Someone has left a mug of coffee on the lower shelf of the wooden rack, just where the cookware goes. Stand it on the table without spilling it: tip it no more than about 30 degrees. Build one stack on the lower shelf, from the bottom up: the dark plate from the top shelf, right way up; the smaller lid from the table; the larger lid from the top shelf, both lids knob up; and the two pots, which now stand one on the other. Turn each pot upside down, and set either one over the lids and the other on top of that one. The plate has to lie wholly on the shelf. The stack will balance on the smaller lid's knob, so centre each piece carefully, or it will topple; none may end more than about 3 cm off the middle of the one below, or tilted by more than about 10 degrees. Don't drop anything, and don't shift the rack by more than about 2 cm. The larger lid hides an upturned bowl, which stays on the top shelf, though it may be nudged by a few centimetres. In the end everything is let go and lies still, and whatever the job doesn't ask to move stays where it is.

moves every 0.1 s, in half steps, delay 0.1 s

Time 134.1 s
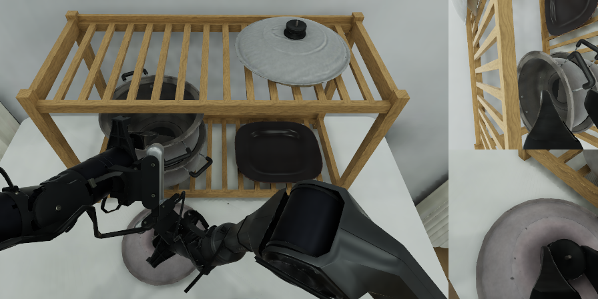C553 R467672315447574542562500578037 L473607329538549579494586450041

R498484501
R500488500
R498488501
R497486502
R497488502
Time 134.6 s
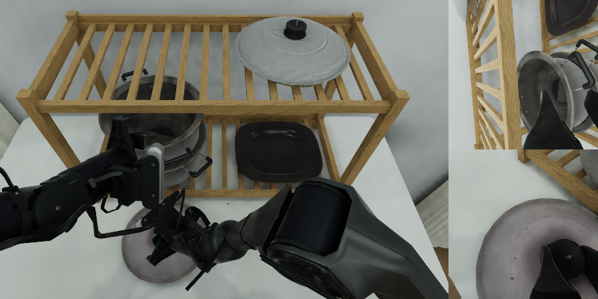C553 R468671315447574542562500578037 L473607329538549579494586450041

R496490500
R496494500
R498496501
hold
hold
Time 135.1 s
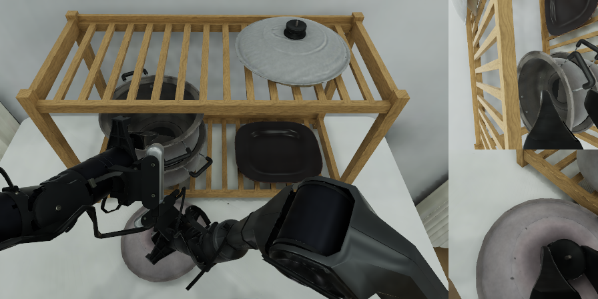C553 R468670316447573543563500578037 L473607329538549579494586450041

hold
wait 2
R524486497500504500490
R548472495500508500490
R567464502500514500490
R574464514500516500490
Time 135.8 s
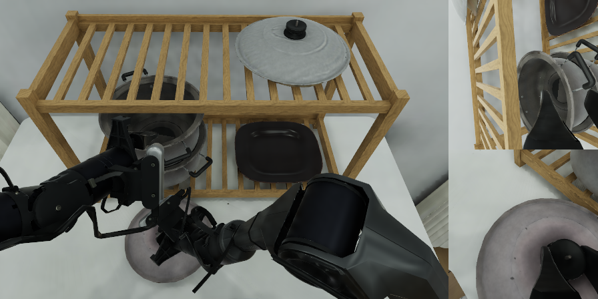C553 R472667314448573544564499577037 L473607329538549579494586450041

R579464523500518500490
R558476519498514501490
R556482527498514501490
R562486537499516498490
R573486545499518498490
